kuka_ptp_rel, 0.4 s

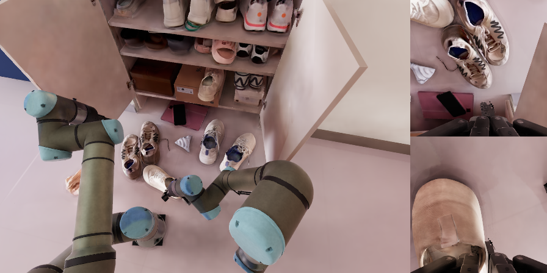R joints 139 -80 143 -182 -82 0, 174 193 53, 20 46 -87, -80 59 13, 10. L joints -259 -118 116 -113 -104 26, 368 414 364, 45 -14 -88, 30 95 0, 0. Camera -139 7 1063, 53 0 -85, 1 -100 0

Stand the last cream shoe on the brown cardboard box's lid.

R: PTP_REL {A1 0.06, A2 -8.78, A3 -2.72, A4 11.69, A5 -0.37, A6 0.68}
R: GRIP(0.0)
L: GRIP(0.1)
